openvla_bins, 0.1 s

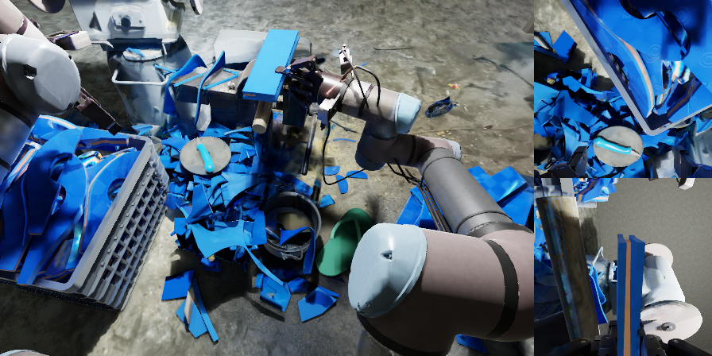R 35 -254 710, -85 -41 34, -3 -61 -80, 21. L -333 -120 597, 17 38 91, -73 -57 38, 87. Camera 857, 1 -56 -83

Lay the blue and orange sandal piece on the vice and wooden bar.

127 128 128 128 127 127 1 128 128 128 128 128 128 255
